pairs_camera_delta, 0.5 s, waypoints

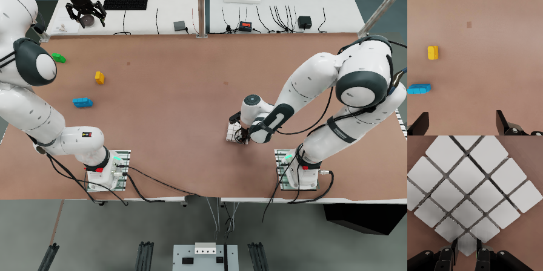R 245 30 1166, 10 52 85, 83 -51 21, 28. L -513 -511 948, 2 48 87, 100 -9 3, 89. Camera 1109, -1 -39 -92

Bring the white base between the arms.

R: position x=-37 y=-47 z=-40 rotation rx=+0.4 ry=-0.5 rz=-1.5 grip=-27 | L: position x=-86 y=+34 z=+120 rotation rx=+2.4 ry=+0.1 rz=+0.8 grip=-14
